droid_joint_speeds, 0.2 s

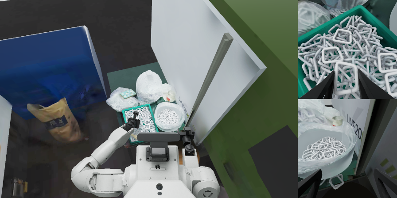R joints 31 -4 -2 125 -5 -26 0, 442 -244 164, 92 1 -38, 1 -100 -1, 89. L joints 10 40 -40 -107 56 41 -29, 553 143 96, 65 -21 -73, -33 -94 -3, 40. Camera -113 44 1509, 53 0 -85, 0 -100 1

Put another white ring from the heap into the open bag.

[0.00, 0.00, 0.00, 0.00, 0.00, 0.00, 0.00, 0.01, 0.65, 0.18, -0.55, 0.01, -0.17, 0.11, 0.78, 0.72]
